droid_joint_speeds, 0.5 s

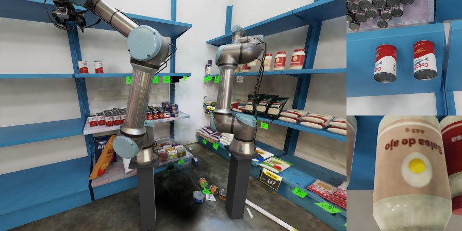R joints 56 -82 62 -130 -118 14, 567 -682 1015, 37 -81 -45, 91 42 -1, 69. L joints 160 -105 70 -94 -137 43, 199 656 1051, 84 14 -53, -17 99 0, 66. Camera -771 231 794, 96 -12 -26, -13 -99 -1

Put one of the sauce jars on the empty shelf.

[0.03, 0.00, -0.04, 0.04, -0.01, 0.00, 0.55, 0.00, 0.00, 0.00, 0.00, 0.00, 0.00, 0.24]
